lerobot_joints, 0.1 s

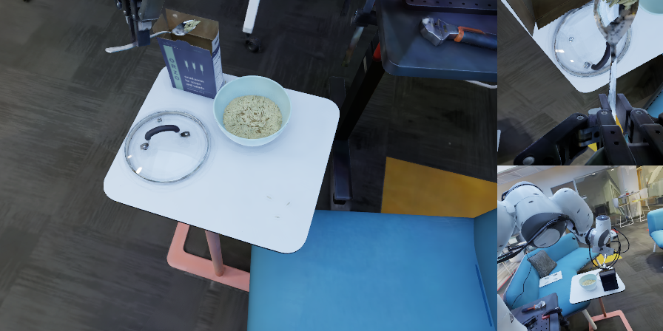R joints -23 60 51 -101 -35 151 -12, 624 340 217, 5 44 -90, -75 61 25, 10. Camera 429 732 573, 3 -45 -89, -100 -7 1
{"j1.pos": -22.7, "j2.pos": 59.6, "j3.pos": 51.1, "j4.pos": -101.1, "j5.pos": -34.8, "j6.pos": 151.1, "j7.pos": -12.2, "grip.pos": 12}

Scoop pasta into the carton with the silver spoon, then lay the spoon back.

{"j1.pos": -29.9, "j2.pos": 67.6, "j3.pos": 57.0, "j4.pos": -99.5, "j5.pos": -29.8, "j6.pos": 148.8, "j7.pos": -21.1, "grip.pos": 0}
